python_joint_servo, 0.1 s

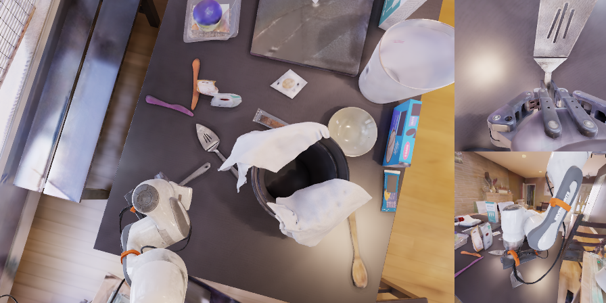R joints 10 23 15 -136 -34 160 82, 461 233 49, 11 -4 -99, 44 90 1, 12. Camera 519 72 1431, 10 5 -99, 47 -88 0
arm.servo_j([0.171, 0.394, 0.258, -2.371, -0.593, 2.792, 1.429])
arm.gripper.move(0.012)

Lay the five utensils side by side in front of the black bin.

arm.servo_j([0.159, 0.394, 0.276, -2.364, -0.561, 2.767, 1.408])
arm.gripper.move(0.000)
